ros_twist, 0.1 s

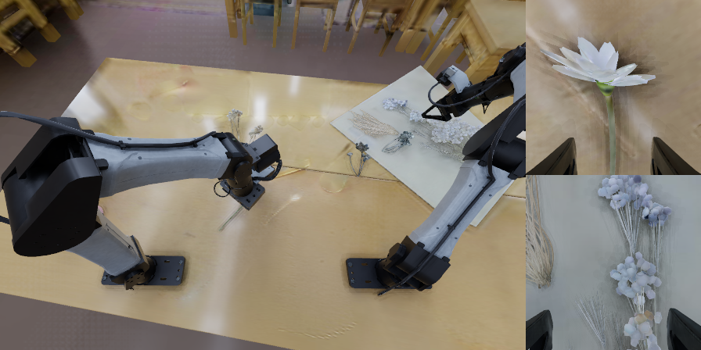R 483 -541 100, 40 28 -87, 61 -79 2, 72. L 195 57 38, 4 -4 -100, -63 -77 0, 49. Camera -32 2 617, 46 1 -89, 1 -100 -1

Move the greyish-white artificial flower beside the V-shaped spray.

right_twist: {linear: {x: 0.002, y: -0.001, z: -0.005}, angular: {x: 0.04, y: 0.00, z: 0.02}}
right_gripper: {position: 0.073}
left_twist: {linear: {x: -0.001, y: 0.000, z: -0.019}, angular: {x: 0.00, y: 0.00, z: 0.00}}
left_gripper: {position: 0.049}
